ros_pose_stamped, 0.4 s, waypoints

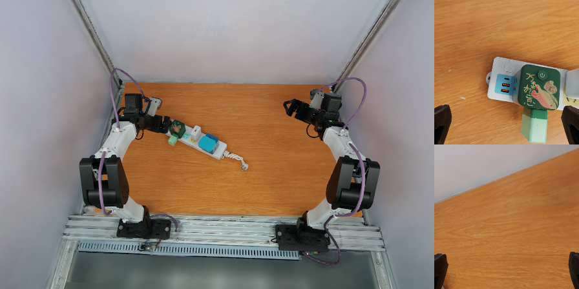R 476 -282 189, 75 39 -53, 7 -85 -51, 92. L 414 281 149, 56 -26 -78, -29 -95 11, 92. Camera -137 24 999, 47 1 -88, 4 -100 1
right_pose: {position: {x: 0.4762, y: -0.2819, z: 0.1890}, orientation: {x: -0.872, y: 0.078, z: -0.408, w: 0.258}}
right_gripper: {position: 0.0924}
left_pose: {position: {x: 0.4136, y: 0.2811, z: 0.1495}, orientation: {x: 0.936, y: -0.122, z: 0.314, w: 0.100}}
left_gripper: {position: 0.0924}

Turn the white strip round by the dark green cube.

left_pose: {position: {x: 0.4041, y: 0.2402, z: 0.1553}, orientation: {x: 0.926, y: -0.202, z: 0.310, w: 0.072}}
left_gripper: {position: 0.0877}
